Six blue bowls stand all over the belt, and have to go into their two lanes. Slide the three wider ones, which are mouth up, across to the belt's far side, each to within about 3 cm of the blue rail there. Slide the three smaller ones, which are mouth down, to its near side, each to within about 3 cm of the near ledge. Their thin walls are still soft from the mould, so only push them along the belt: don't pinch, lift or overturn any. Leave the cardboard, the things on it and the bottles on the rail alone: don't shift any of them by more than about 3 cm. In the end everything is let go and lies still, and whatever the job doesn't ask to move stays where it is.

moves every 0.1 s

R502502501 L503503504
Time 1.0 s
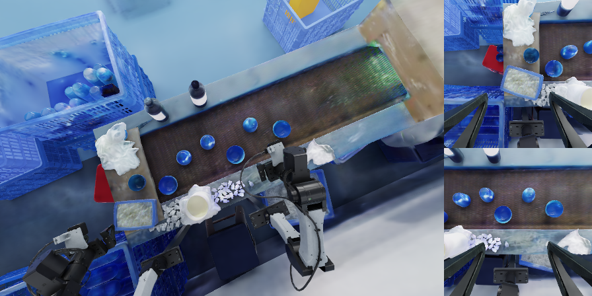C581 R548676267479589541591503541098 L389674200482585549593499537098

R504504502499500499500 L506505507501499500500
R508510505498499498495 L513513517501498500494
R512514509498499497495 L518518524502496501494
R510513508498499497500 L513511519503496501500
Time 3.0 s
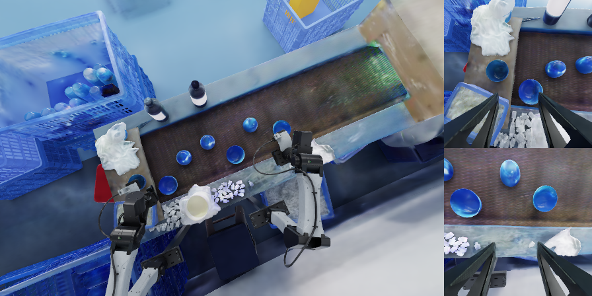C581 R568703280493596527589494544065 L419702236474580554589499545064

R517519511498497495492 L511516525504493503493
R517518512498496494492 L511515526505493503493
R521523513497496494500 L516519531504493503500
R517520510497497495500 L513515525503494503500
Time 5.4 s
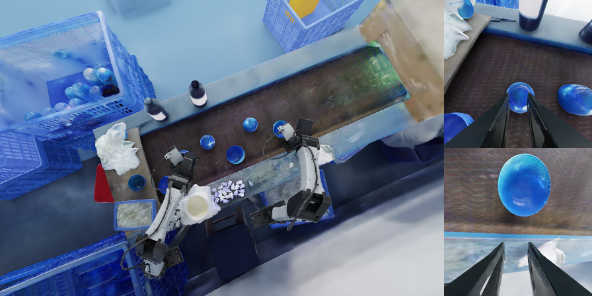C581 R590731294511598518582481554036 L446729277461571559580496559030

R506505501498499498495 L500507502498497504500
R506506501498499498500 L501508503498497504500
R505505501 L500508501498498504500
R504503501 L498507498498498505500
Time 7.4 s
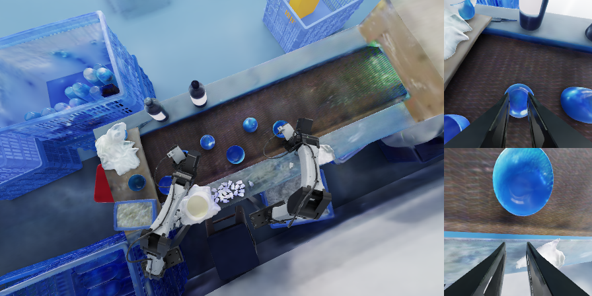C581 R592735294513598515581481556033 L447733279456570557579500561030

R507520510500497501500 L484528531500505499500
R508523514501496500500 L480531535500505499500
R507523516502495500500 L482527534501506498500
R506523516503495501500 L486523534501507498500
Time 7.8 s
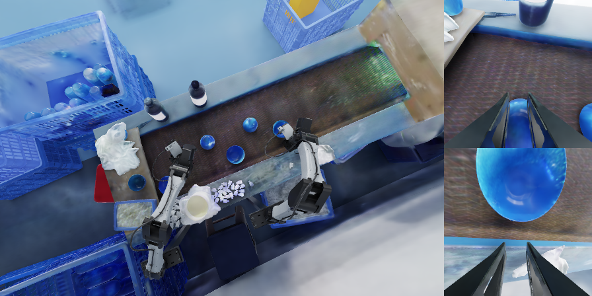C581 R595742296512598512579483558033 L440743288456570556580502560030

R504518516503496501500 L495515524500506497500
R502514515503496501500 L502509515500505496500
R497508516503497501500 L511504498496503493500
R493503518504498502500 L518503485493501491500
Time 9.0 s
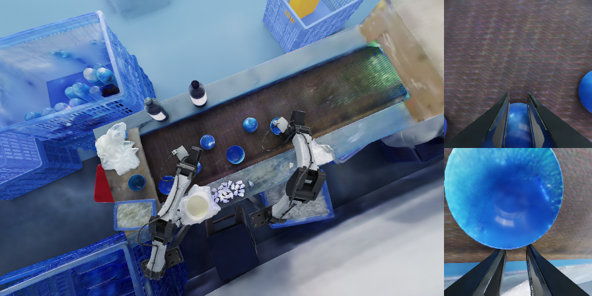C581 R592747309514597517573478564033 L454751274469588536578502563030

R487502520503498498500 L526491467489495486500
R485503523504497498500 L525490467489496487500
R484503523504497497500 L524489468490496487500
R482503527504496497500 L522487471492496489500
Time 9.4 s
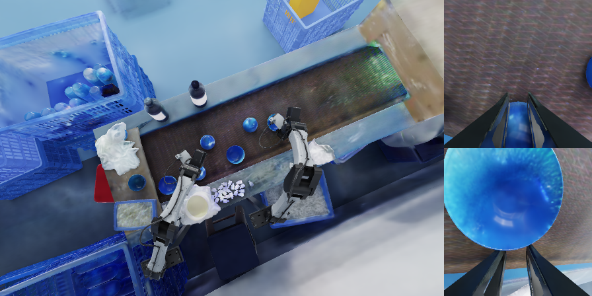C581 R588747315515597520570475567033 L460752266476594525575502566030

R480504530505496496500 L520485474494497491500
R480504530505496496500 L516484478496498493500
R481504528505496496500 L513484480498499494500
R481503528505496497500 L510485483498499495500
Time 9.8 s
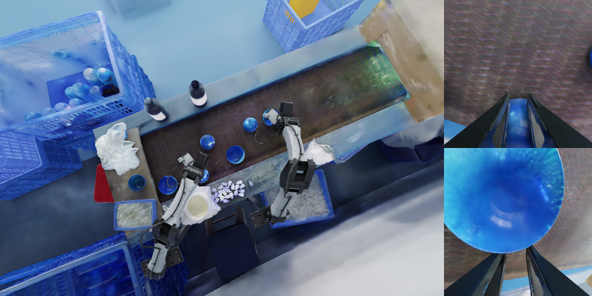C581 R583748323518595524565470570033 L464752261478595521574502567030

R482502529505496497500 L509486486499499495500
R481502529505496497500 L508482491500499495500
R480503528504495496500 L505479492500500496500
R480504525503495496500 L502464496501500496500
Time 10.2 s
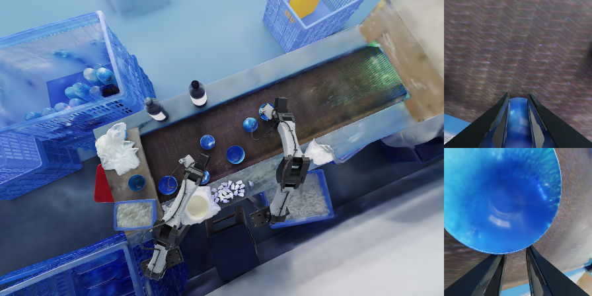C581 R578748332520593530561464571033 L465752260478595520574502568030

R481505523503495496500 L500450498502500497500
R485505516502496497500 L500445500502500497500
R484505517502496497500 L496442498502501498500
R482505520502496497500 L490445492500502499500
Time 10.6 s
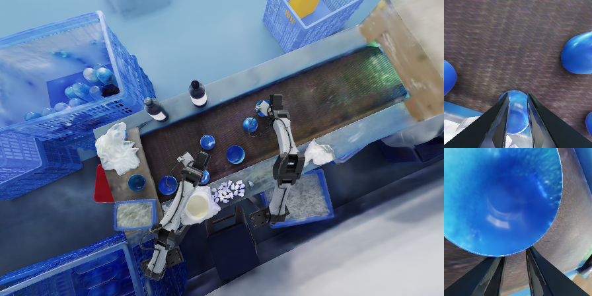C581 R575749338522592533557461572033 L467739262480595525574498567030

R479505524503495497500 L481461478497506499500
R477506523503494497500 L475471468496511497500
R479506519503495497500 L469479461497514495500
R481505516503495498500 L470482467500516491500
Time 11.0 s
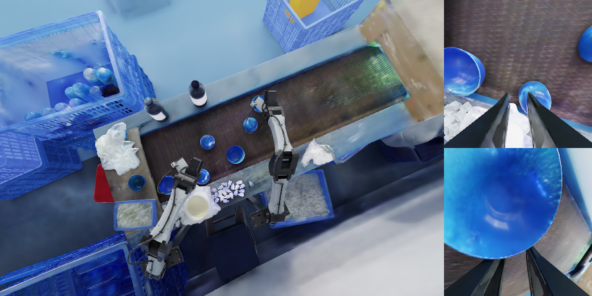C581 R570749346522590538553456573033 L458734251480596519579504561030

R483505515503496498500 L474487472502518490500
R487504511502497499500 L487491486502515491500
R487504510502497499500 L489493485502516491500
R487504509502497500500 L487495480501517490500
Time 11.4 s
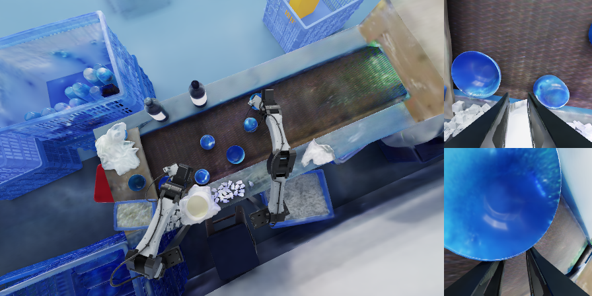C581 R567749349522589540551454573033 L451734244488597520586501550030

R486504510503497500500 L479497467498518490500
R486504509502497500500 L483491476500515491500
R486504509503497500500 L485490478501516491500
R485503511503497500500 L485494474500518491500
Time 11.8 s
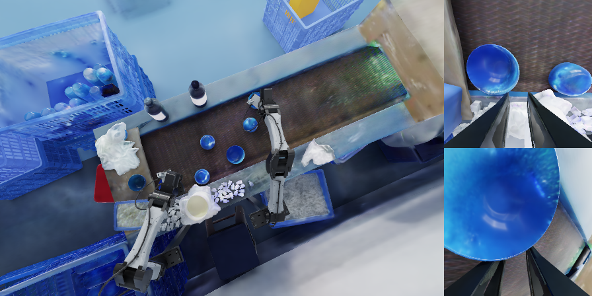C581 R566749351522588542549453573033 L444734235495598518592498539030

R485503510504497500500 L482497467498518491500
R486503510504497500500 L484496472499515492500
R487504508503497500500 L489494478500514492500
R488504508503498500500 L493495481500513493500
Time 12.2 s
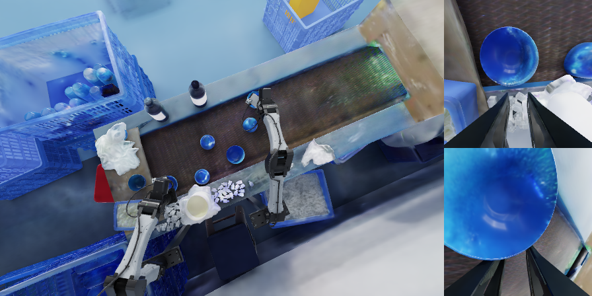C581 R564749352521587544548451573033 L437734227500599514596496528030

R489505508502498500500 L494496482500512493500
R489504508502498500500 L494496483500510494500
R489503507 L496496485501508494500
R489503504 L497495486501507494500
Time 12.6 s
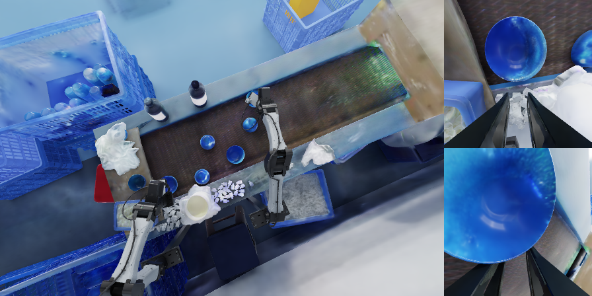C581 R563749354521587545548450573033 L434735223503599512598495521030

R490504503 L500495489501505494500
R491505502 L500495490501505495500
R491506502 L500496489501505495500
R491505502 L498497487500505495500
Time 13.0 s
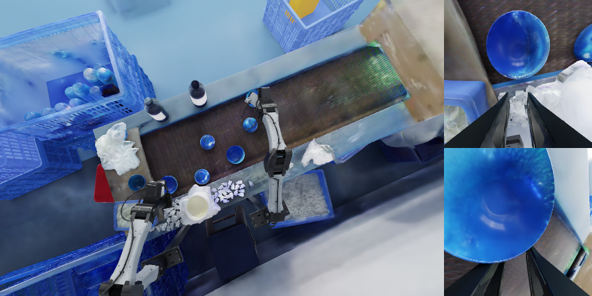C581 R563749355521586546547450573033 L433735221504599512598494517030

R491505502 L498496487500504495500
R492504502 L500495490501503495500
R494503501 L503495491501503495500
R498501502 L504495492501502495500
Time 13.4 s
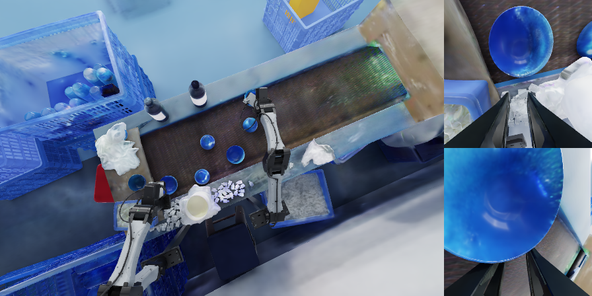C581 R560750355521587545546450573033 L432735220504599511599494515030

L504496493501501495500
L503496492501501495500
L503496494501501496500
L502497497501501497500
